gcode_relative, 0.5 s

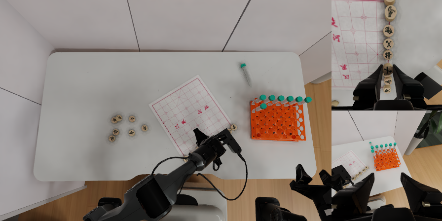R 164 -351 272, 72 -17 -67, -24 -97 -2, 67. L 253 -78 39, 6 -10 -99, -84 -54 0, 25. Camera 210 92 938, 22 0 -98, -1 -100 0

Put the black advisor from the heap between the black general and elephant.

T1 G91 G1 X0.0 Y0.0 Z0.0 A0.0 B0.0 C0.0 S67.8
T2 G91 G1 X0.2 Y-0.2 Z0.0 A0.0 B0.0 C0.0 S0.0
